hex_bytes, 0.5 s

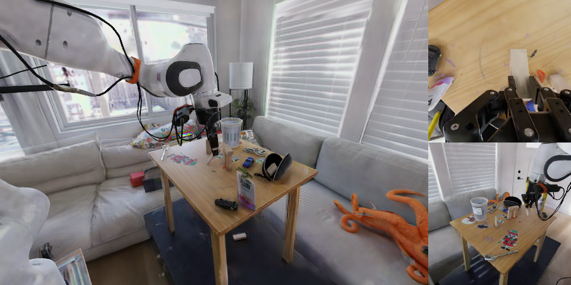R -5 284 602, 15 99 4, -14 -2 99, 25. Camera 402, -1 39 92, 100 2 0

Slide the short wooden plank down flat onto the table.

8F26AD94D7FBC56884FFF
